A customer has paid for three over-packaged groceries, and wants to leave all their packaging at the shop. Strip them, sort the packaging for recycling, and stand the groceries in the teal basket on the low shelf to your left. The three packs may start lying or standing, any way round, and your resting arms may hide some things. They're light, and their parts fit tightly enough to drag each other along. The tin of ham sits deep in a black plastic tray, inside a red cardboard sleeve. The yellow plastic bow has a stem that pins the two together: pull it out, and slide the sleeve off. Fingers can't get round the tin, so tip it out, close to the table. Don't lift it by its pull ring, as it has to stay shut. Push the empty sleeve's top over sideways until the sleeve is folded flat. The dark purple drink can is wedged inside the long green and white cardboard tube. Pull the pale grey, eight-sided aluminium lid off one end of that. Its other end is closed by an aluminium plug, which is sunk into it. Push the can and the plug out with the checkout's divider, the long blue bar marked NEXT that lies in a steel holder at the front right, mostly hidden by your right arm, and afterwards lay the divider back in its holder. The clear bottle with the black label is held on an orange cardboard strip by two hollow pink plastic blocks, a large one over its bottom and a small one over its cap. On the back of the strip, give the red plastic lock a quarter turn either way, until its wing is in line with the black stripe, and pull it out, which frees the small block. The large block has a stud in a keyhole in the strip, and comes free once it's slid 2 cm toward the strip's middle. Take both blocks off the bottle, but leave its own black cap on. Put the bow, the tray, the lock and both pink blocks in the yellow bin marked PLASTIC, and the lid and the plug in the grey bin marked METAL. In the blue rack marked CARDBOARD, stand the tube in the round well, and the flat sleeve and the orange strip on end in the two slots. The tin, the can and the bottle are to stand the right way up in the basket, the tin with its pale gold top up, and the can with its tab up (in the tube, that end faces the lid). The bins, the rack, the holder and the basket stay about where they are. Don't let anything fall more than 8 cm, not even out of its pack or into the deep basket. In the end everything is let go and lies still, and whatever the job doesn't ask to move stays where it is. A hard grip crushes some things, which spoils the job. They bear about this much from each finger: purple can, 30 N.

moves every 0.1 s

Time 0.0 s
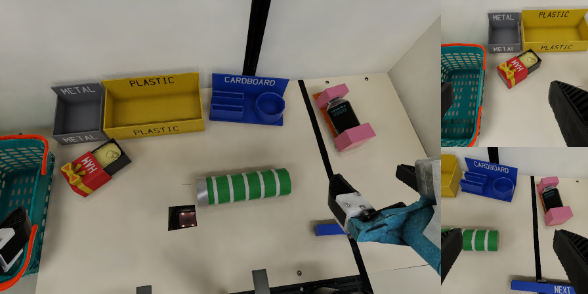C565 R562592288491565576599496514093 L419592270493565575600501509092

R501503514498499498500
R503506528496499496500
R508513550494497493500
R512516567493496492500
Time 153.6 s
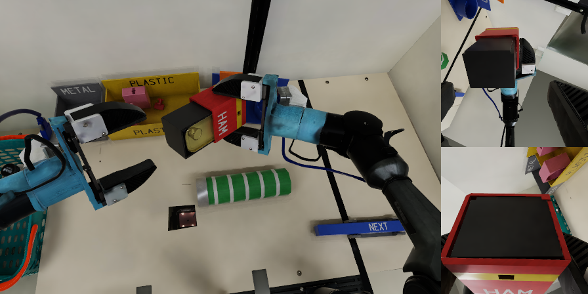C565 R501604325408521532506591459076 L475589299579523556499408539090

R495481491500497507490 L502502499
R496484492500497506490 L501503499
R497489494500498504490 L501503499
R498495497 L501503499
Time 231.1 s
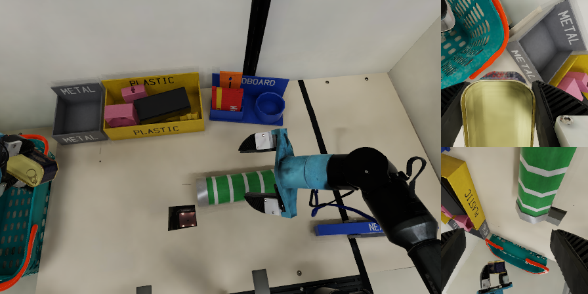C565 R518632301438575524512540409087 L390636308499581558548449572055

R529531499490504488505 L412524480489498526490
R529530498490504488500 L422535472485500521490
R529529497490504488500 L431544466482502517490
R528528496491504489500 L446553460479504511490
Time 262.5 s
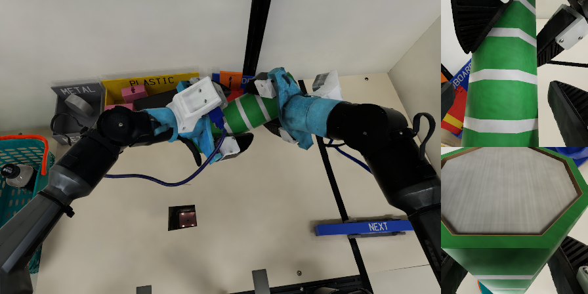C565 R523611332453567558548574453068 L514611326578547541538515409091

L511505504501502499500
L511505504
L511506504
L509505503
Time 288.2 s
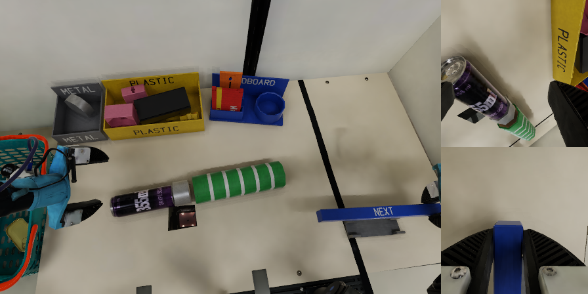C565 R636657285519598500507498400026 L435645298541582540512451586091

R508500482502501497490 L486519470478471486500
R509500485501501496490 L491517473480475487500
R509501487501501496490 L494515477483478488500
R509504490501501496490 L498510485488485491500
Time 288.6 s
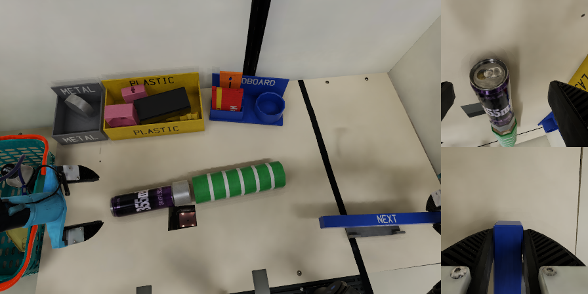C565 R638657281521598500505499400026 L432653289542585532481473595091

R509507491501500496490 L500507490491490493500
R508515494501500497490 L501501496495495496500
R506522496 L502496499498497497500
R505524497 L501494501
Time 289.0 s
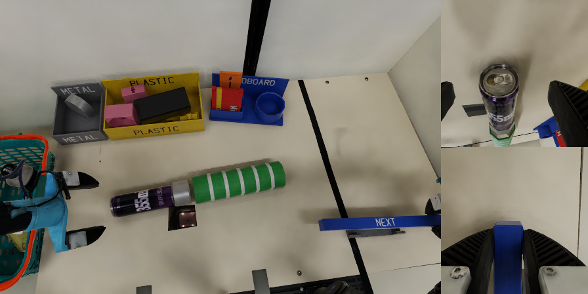C565 R639661280522597502505501400026 L432655287543585529474480595091

R504524497 L501493501
R503522497 L501493501
R503520498 L501493502
R503514497 L501493502
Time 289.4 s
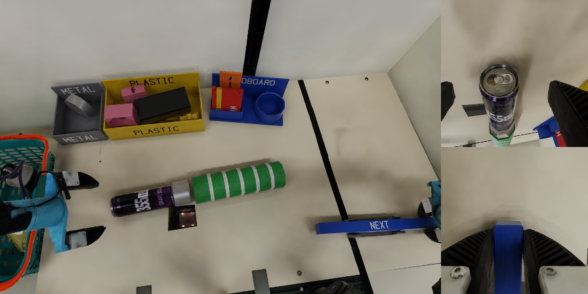C565 R639668279522597501506500400026 L432655287543585529474481595091

R503508498 L501493502
R503504498 L501493502
R503503498 L501493502
R503503498 L501493502
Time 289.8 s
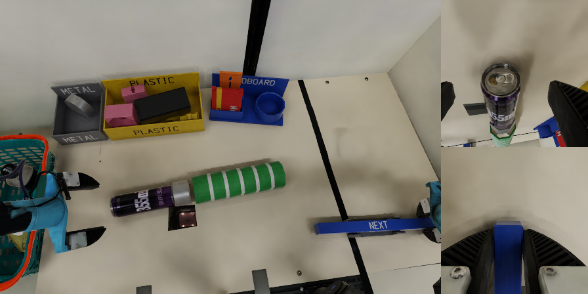C565 R639669280523597501506500400026 L432655286544585528474482595091

R502503498 L500493503
R501502498 L500494503
R501502498 L500495503
R501502498 L499495503
R501502498 L499495503
R501502498 L499495503
R501502498 L500495503
R501502498 L500495503
R501502498 L500496502
R501502498 L500496502
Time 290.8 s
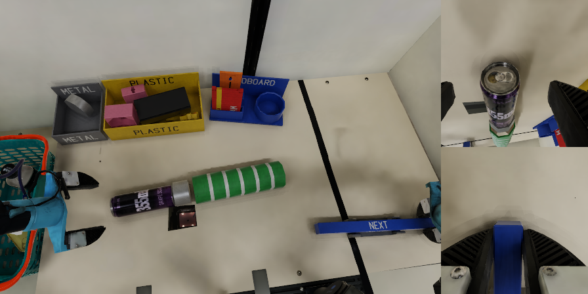C565 R640669280523597501505500400026 L432655287544585529474482595091

R501502498 L500496502
R501502498 L500496502
R501502498 L500496502
R501502499 L500496502
R501502499 L500497502
R501502499 L500498501
R501502499
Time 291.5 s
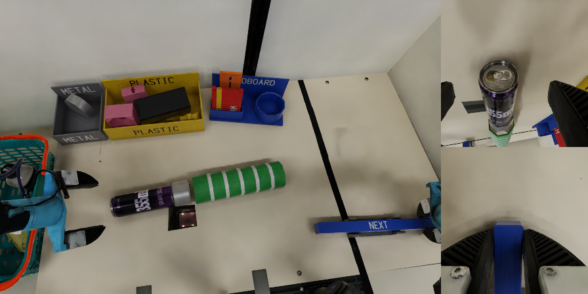C565 R640669279523597502505500400026 L432654287544585529474481595091

R501501499
R501502499
R501502499500500500535
R501502499500500500535
R500501499500499500528
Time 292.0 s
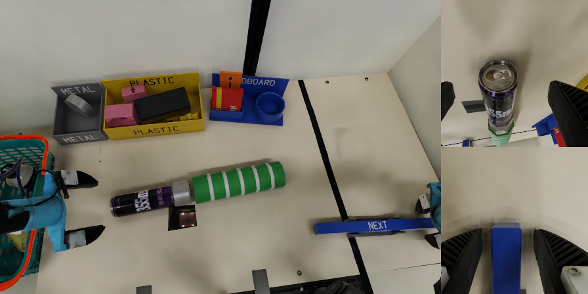C565 R640669279524597502505501400054 L432654287544585530473481594091

R499500499499499500509
R499500500
hold
hold
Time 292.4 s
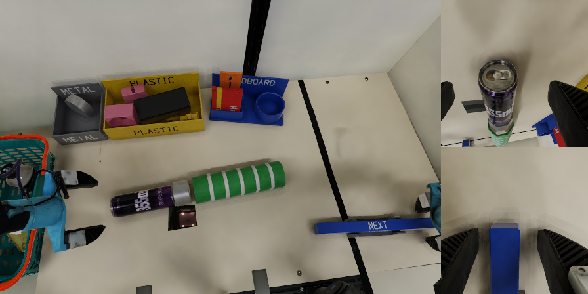C565 R640669279524597501504500400059 L432654287544585530473481594091

R497493501 L508505502499502498500
R496487500 L515510503498503496500
R494481500 L519517504496504495500
R494475501 L520522504495505494500
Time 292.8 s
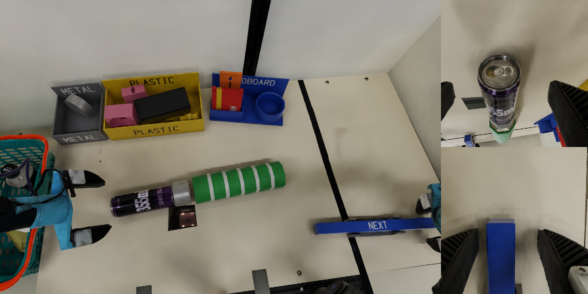C565 R639667278523597500504499400059 L436656288549583526475484596091

R494473502 L519525505495505495500
R494473503 L517526506495505495500
R494476503 L514523506496504496500
R494479503 L511519506497503497500
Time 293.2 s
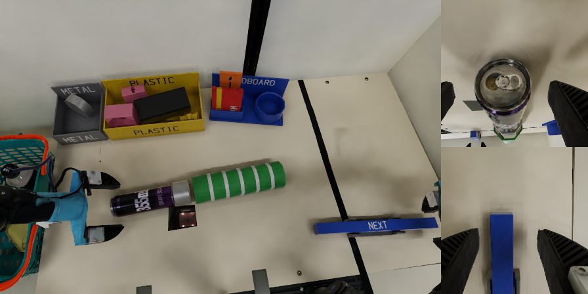C565 R638661277524597500504499400059 L442663289555581519478492597091

R495485504 L506512505
R497490504 L503508503
R498493504 L501505502500501500494
R498493504 L500504502500501501494
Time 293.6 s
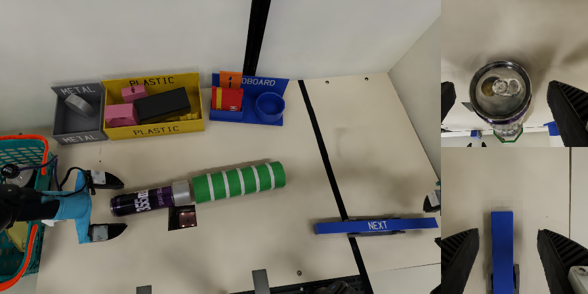C565 R638659277524597500504499400059 L443665289556581518479493597088

R498493504 L500504501500501501488
R498493504 L500504501500501501488
R498493504 L500504501500501501488
R498493504 L500504501500501501488
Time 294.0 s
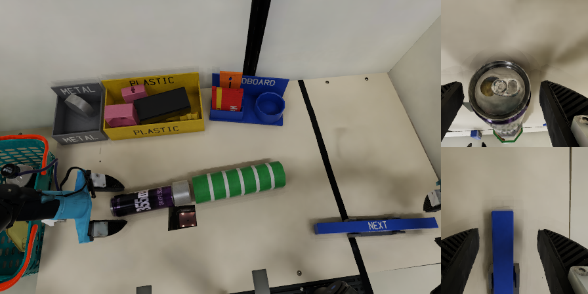C565 R637658278524597500504499400059 L443664289556581518479493597071

R498495504 L500505501500501501488
R499497503 L500504501500501501488
L500504501500501501488
L500503501500500501488
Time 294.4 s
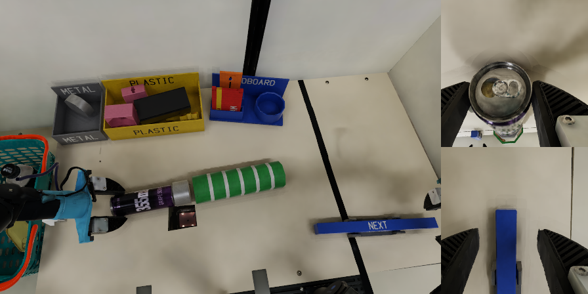C565 R637658278524597501505500400059 L443665289556581518479493598056

L500503501500500500488
L500503500500500500494
L500503500500500501494
L500490500501499502494
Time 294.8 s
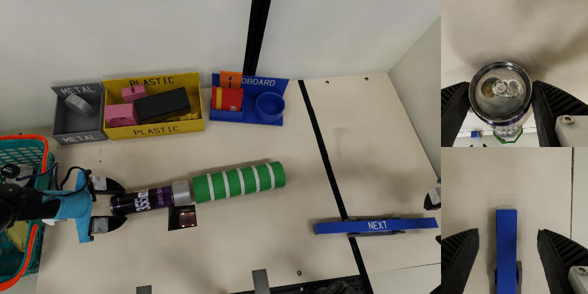C565 R637657278524597501505500400059 L443665290556581518479492598056

L500476499502498502504
L500465498502497503500
L500461497502498503500
R493498512503499500500 L494470501504499505500
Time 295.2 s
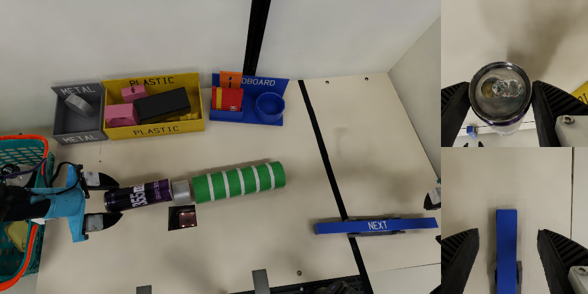C565 R637657279524597501505500400059 L443655290553581523477488596056

R486495524505499500500 L487480505506499507500
R473491542509498501500 L465485516512499516500
R464489554511499503500 L445485526518498523500
R458488555512499504508 L428480534522498530500
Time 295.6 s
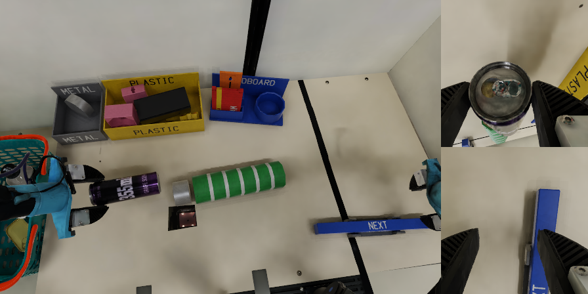C565 R628655293522597511510509401060 L432649295540585534479472594056

R455488550512499505508 L421475536524498533500
R454489542510499505508 L421467533523498534500
R455490538509499506505 L422461530522498534500
R454490534508499506507 L424454525520498534500
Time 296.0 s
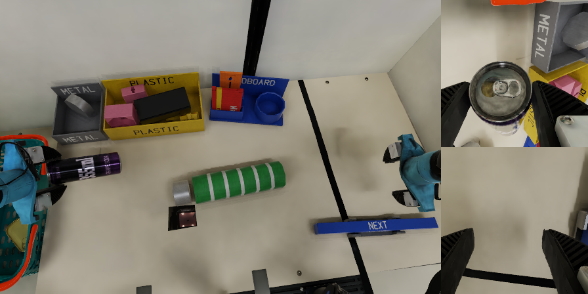C565 R612651308516596522512520403070 L408640305509583555492445583056

R451490532508499507505 L424450521519498535500
R445490528508499508507 L424448513516499537500
R441490526507499509505 L423447508514499539500
R433490522506498511508 L422452499509500541500
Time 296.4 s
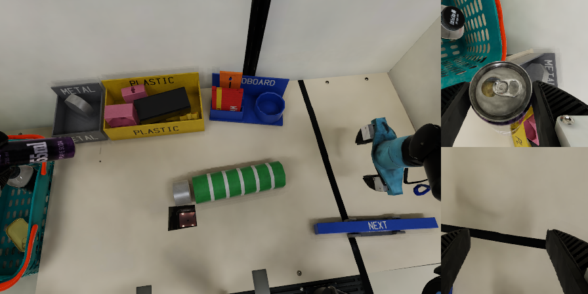C565 R596648316508595529514528405077 L387628309483572567511434574056

R427490519506498513506 L421457492505500542500
R422490512505498514509 L425470485498501542500
R419490506503498515507 L429480481493502542500
R419492497501498516507 L437497478487505539500
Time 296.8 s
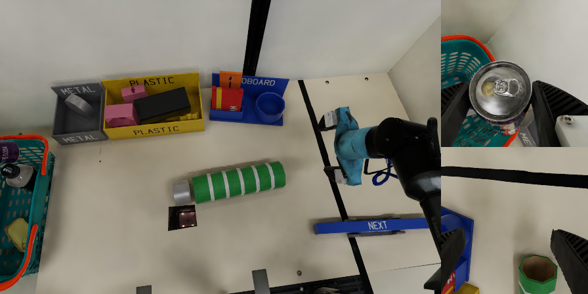C565 R567644322491593535514536408088 L360618304452557567542448575056

R419494490499498516500 L444512477482507536500
R420500480495498516500 L457523487483511534500
R422506472491498515500 L467525497486514533500
R428516466487499513500 L487549498483518523500
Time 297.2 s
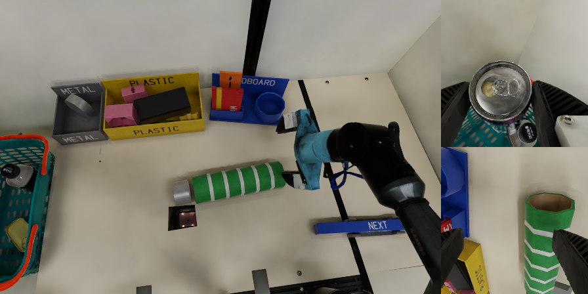C565 R540642317474591531512535407091 L346627298441551563563481575056

R433523462484499511500 L502572494479518514500
R454524470486500507500 L509574495483514507500
R472523479488500503500 L509563498489510504500
R489516489493501501500 L503551502497505503500
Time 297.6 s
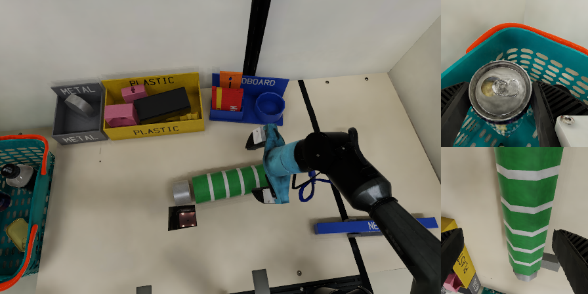C565 R524647308466592520513525404091 L349652295447559561575499566056

R497512494495502500500 L498546504501502503500
R500509496497502500500 L497539503502501503500
R501509497497502500500 L497532502502500503500
R502509497497502500500 L497523502502500503500
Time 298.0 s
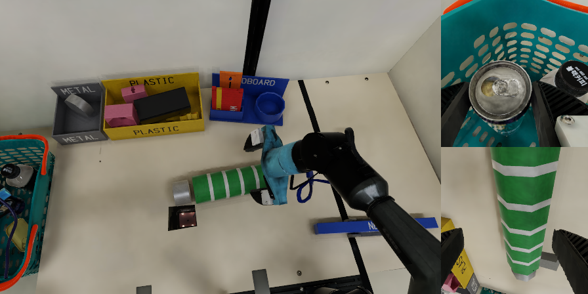C565 R523647308465592519513524404091 L349666296447559561576500565056

R502508497497502499500 L497519502502500502500
R502508497497502499500 L497516502502500502500
R502508497497502499500 L498515502
R503509498497502499500 L499509501
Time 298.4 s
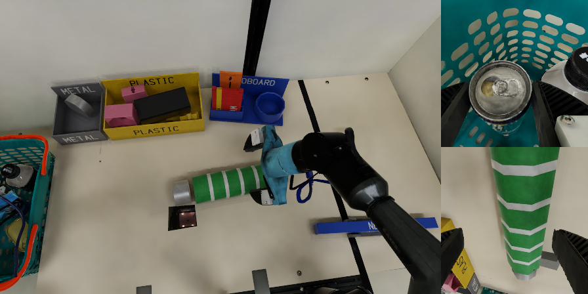C565 R523647308465592519512524404091 L348672296447559561575500566056

R503508498 L500503501
R502508498
R502508498
R502508498
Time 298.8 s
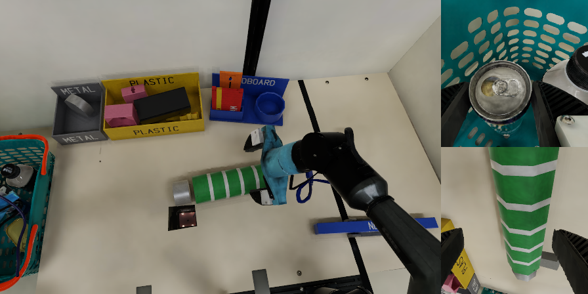C565 R523647308465592518512524404091 L348673296446558561575500566056

R503508498
R503508498
R503507498
R502507498
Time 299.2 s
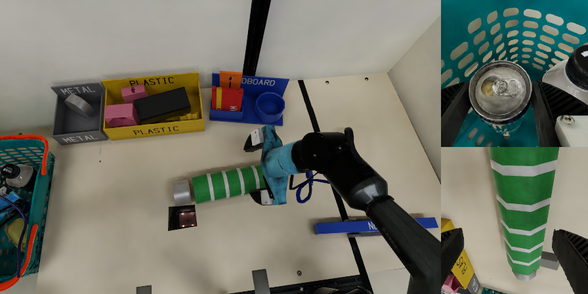C565 R523647308465592518512524404091 L348673296446557562575500566056

R502508498
R502508498
R503507498
R503507498
R503507498
R502507498
R502507498
R502507498
R502506498
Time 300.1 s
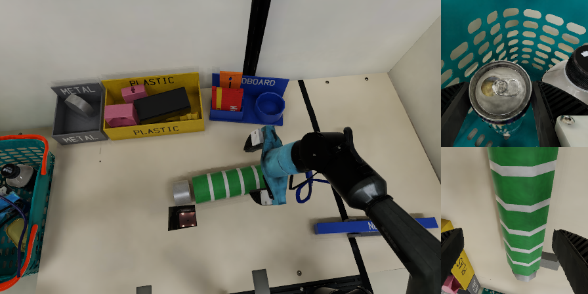C565 R523648308465592518511523403091 L348673296446557562575500566056

R502506498
R502506498
R502506498
R502506498
R502505498
R502504499
R501502500
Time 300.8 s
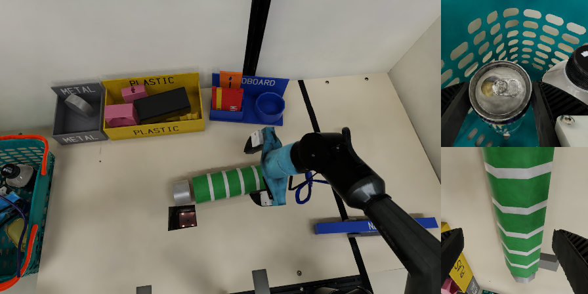C565 R523649307466592517511522403091 L348673296446557562575500566056

hold
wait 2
L499500500500500500522
L500500500500500500522
L500500500500500500514
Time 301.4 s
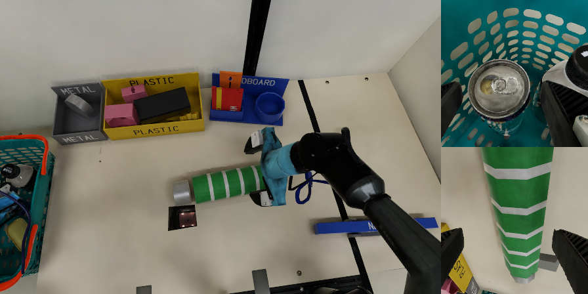C565 R523649307466593517511521403091 L348673296446557562575500566076

hold
hold
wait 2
R498508500497498499500 L502495498
R496516500494497498500 L503489496
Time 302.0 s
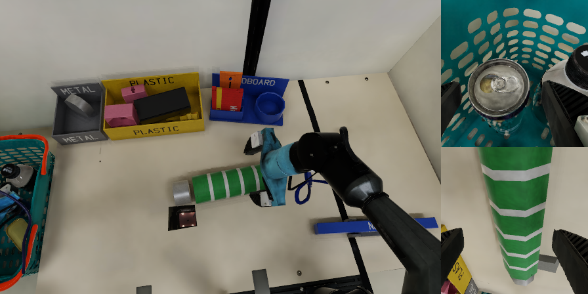C565 R524651307467593514511519402091 L349672296446557562575500566077

R493522499491496498500 L505483495
R491522499491495498500 L506480494
R490522499491495498500 L506480493
R489522497491495498500 L507481493
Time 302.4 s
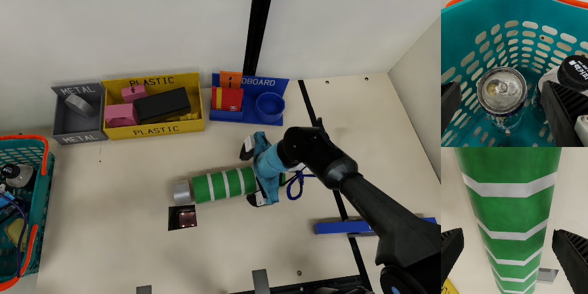C565 R522661307470595504514509401091 L350666294445556562575501566077

R490518497492496499500 L506484493
R491514497493496499500 L506487494
R493506499495497500500 L504492496
R494499499497498501500 L502497497
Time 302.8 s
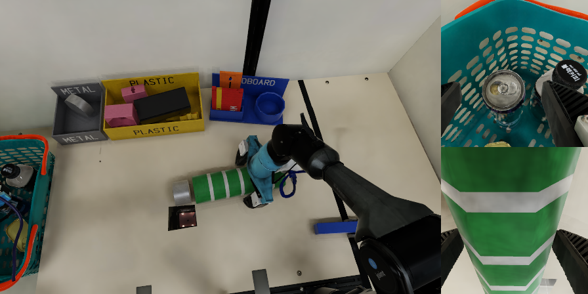C565 R520666306472596496517501401091 L351662293446557562576501566077

R496496499499498501460 L502499498
R496495499500498501460 L501499499
R496495500500499502460 L501499499
R496495500500499502460 L501499499
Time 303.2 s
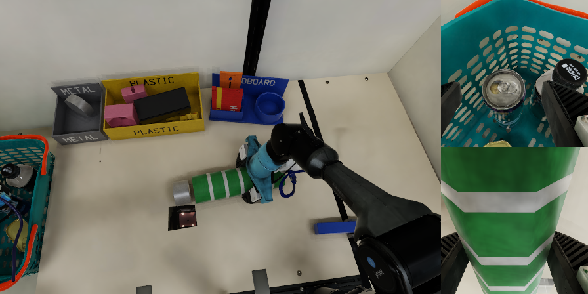C565 R520666306472596496518501402068 L351662293446557562576501566077

R497495500500499501460 L501498499
R496495500500499501460 L501498499
R496482501504500503490 L501498499
R496469501508502504490 L501498499
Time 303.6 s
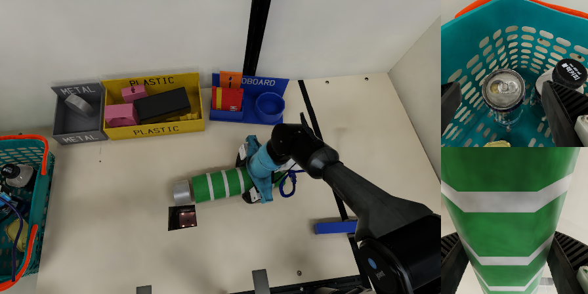C565 R520666306472596496518501402068 L351662293446557562576501566077

R496459501512503505490 L501498499
R496456501513504505490
R499466503511503504490 L500491507500502502500
R500476505509501502490 L500484514501504504500
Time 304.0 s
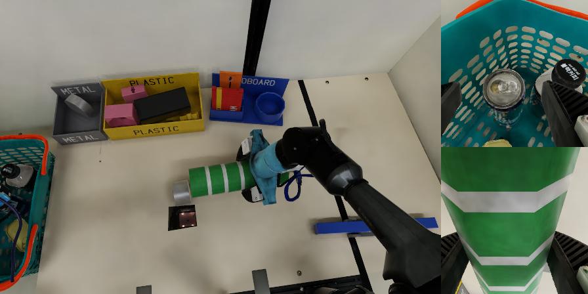C565 R519653306467594509514514402068 L351661293446557562576501565077

R505482515513497500490 L504466530501508509500
R509483524517494498490 L509450546502513514500
R515480538525489494490 L522445556499517516500
R520477549531485492490 L533447557497519515500
